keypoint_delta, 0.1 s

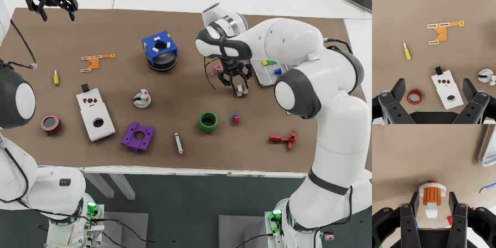R 244 993 661, 42 79 -44, 90 -41 13, 49. L -412 726 747, -1 100 -4, 100 1 4, 88. Camera 1031, 2 90 44, 100 -2 0

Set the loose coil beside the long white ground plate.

R499504500496501499504497500 L500500500
